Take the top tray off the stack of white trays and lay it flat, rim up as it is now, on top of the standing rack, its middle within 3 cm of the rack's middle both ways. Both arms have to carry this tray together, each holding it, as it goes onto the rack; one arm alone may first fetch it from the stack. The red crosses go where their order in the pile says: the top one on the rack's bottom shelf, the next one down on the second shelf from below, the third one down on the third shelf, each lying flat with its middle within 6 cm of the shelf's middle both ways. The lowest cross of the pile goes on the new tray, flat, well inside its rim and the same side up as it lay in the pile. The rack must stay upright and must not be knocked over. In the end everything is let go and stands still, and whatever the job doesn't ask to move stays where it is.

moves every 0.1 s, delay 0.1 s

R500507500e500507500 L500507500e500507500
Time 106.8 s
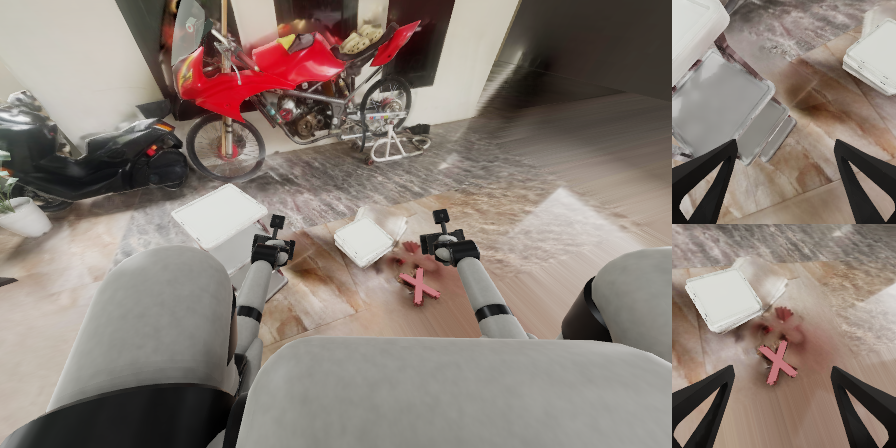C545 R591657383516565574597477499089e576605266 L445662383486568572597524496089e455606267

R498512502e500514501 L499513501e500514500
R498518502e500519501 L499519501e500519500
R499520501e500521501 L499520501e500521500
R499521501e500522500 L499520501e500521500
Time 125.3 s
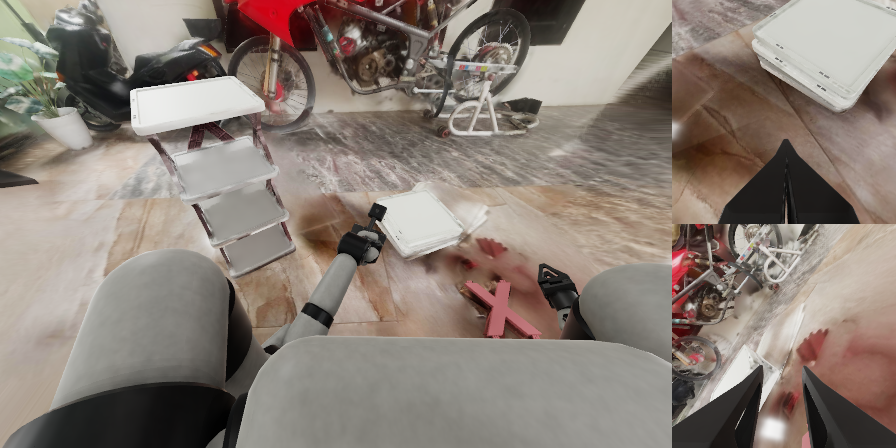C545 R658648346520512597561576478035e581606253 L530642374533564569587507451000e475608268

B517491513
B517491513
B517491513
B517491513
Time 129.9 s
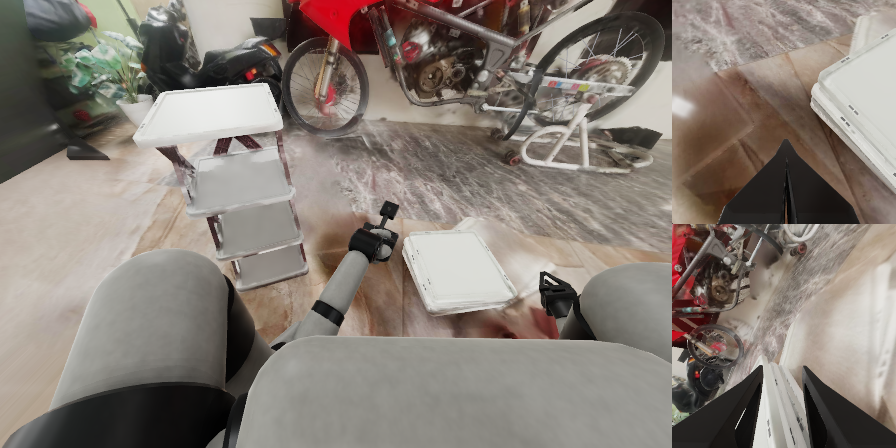C545 R658654341522512597545587479035e581606254 L541638371537565566586504448000e479607269

R493517490506505521500 L544491482498508497500
R495516492506504520500 L541497479499508498500
R497514495506503518500 L536500481500508498500
R500511496506502514500 L529500484501507498500
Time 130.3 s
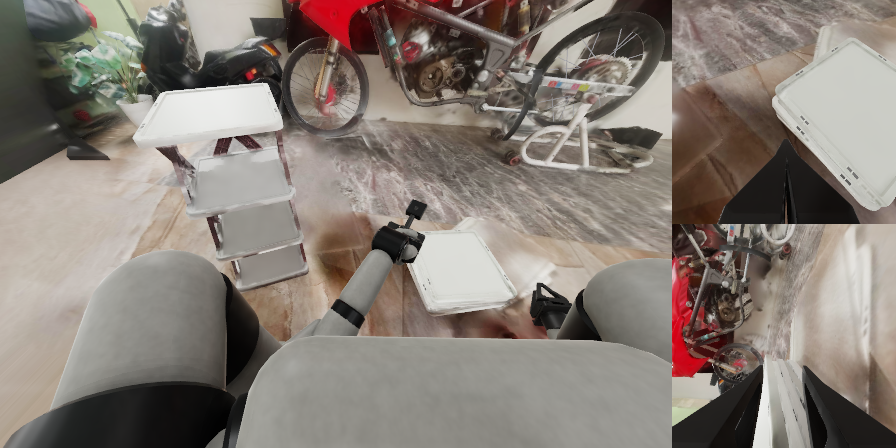C545 R655662337525511596517597485035e581605256 L557633364546564561580501440000e485606270

R504506498505502511500 L524500486501506498500
R503504500504501509500 L519502488501505498500e507502493
R501503502503500507500 L516504490500504498500e507503493
R501501502502499503500 L510511492
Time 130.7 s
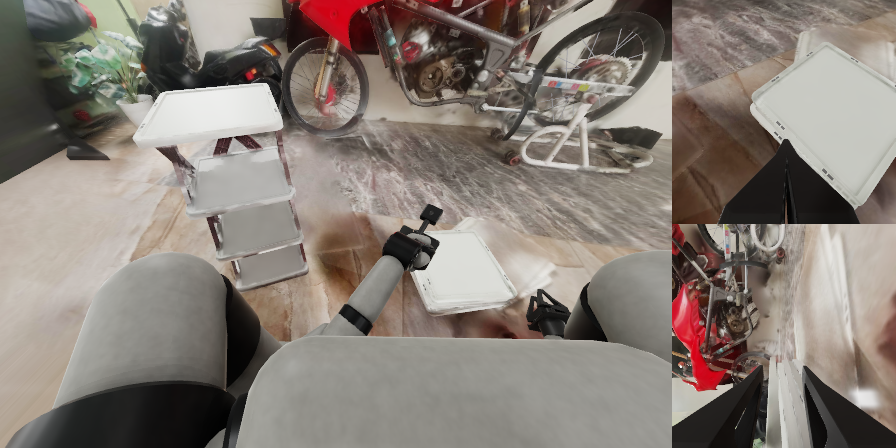C545 R656665334526508596501600491035e586602259 L565633359551562559576500435000e487606269

R502499502 L507515495
R502498502 L504516497
L502514498
L501507499
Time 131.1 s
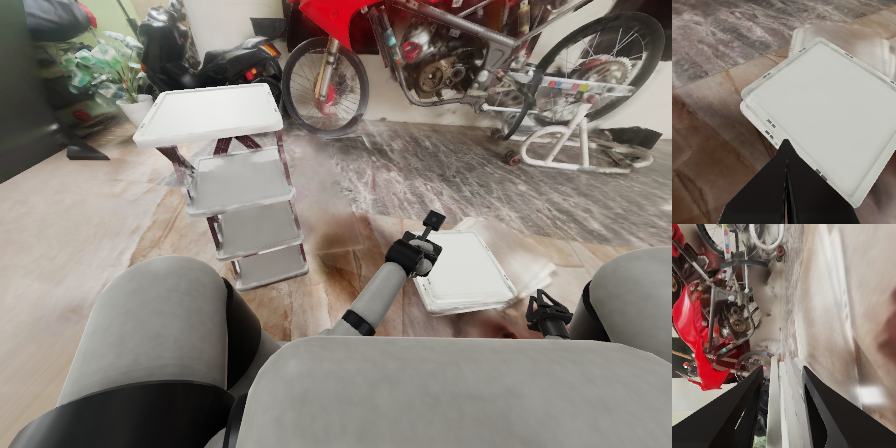C545 R656665335525508596499600492035e589600261 L568636358553562558575499434000e488606267

L502504498
L502503498
L501504499
L501503499
L501503498
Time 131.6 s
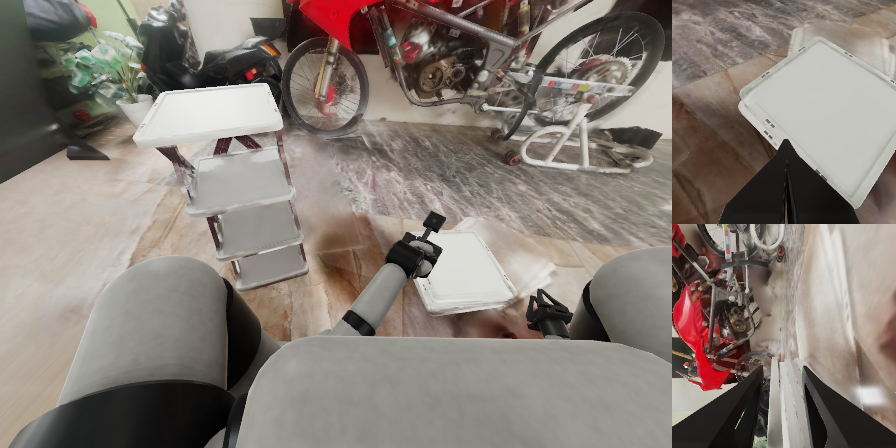C545 R656665335525508596499600492035e589600261 L568637357553562558575499433000e488607267

L501503499
L500503499
L500502500
hold
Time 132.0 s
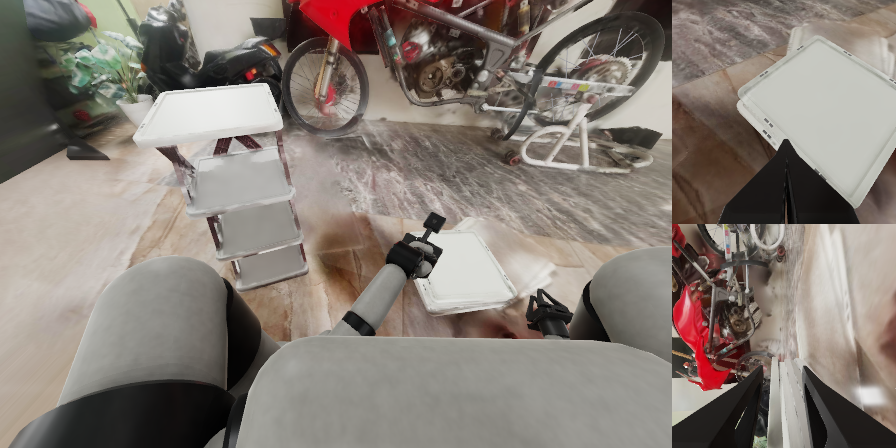C545 R656665335525508596499600492035e589600261 L568637357553562558574499433000e488607267

hold
R498500500 L499505501
R497500501 L498509503
R492502502499501501500 L495519507
R489504500 L492527511
R485504501 L491534512500501501500
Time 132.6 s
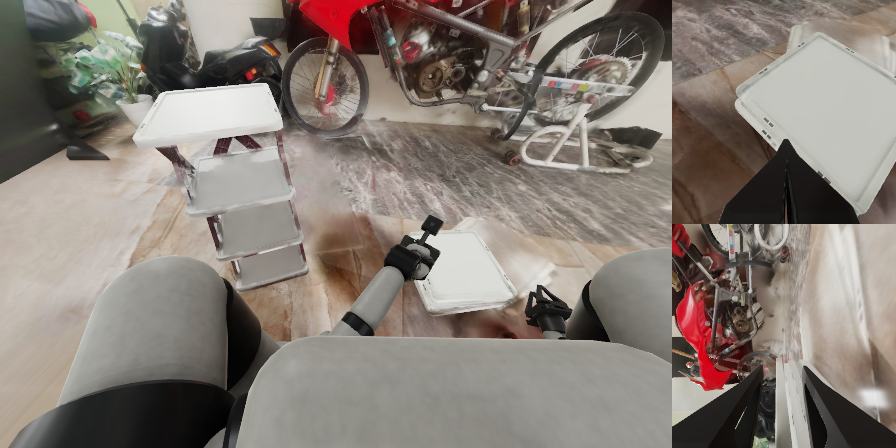C545 R655663337526506596500600494035e586602261 L568643358554562558574498433000e488607267

R483505500 L491535513
R487504499 L493531510
R490505499 L497527506
R493505498 L502519504
